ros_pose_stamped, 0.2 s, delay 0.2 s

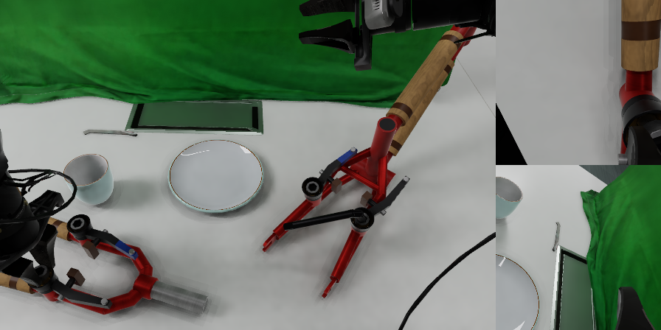R 503 -54 305, 27 90 -35, 81 -1 59, 34. L 247 305 78, -8 0 -100, 95 -30 -8, 20. Camera 33 40 536, 67 -3 -75, 0 -100 3
right_pose: {position: {x: 0.5029, y: -0.0541, z: 0.3045}, orientation: {x: -0.458, y: -0.682, z: -0.545, w: 0.166}}
right_gripper: {position: 0.0340}
left_pose: {position: {x: 0.2467, y: 0.3048, z: 0.0783}, orientation: {x: -0.806, y: -0.591, z: 0.032, w: 0.023}}
left_gripper: {position: 0.0202}

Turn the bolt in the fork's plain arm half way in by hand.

right_pose: {position: {x: 0.5028, y: -0.0540, z: 0.3045}, orientation: {x: -0.458, y: -0.682, z: -0.545, w: 0.166}}
left_pose: {position: {x: 0.2428, y: 0.3049, z: 0.0666}, orientation: {x: -0.989, y: -0.139, z: 0.057, w: 0.010}}
left_gripper: {position: 0.0144}
